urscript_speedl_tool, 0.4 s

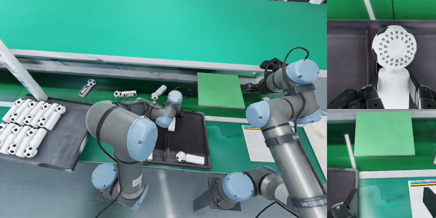R 438 621 534, 3 88 48, 100 1 -8, 87. L 81 989 612, 2 98 20, 99 0 -13, 42. Camera 1039, 2 82 57, 100 -2 0

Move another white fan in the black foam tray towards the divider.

speedl(in_tool([0.000, 0.000, 0.000, 0.00, 0.00, 0.00]), a=5) # right
rq_move(1) # right
speedl(in_tool([-0.001, 0.001, 0.000, 0.00, 0.00, 0.00]), a=5) # left
rq_move(94) # left
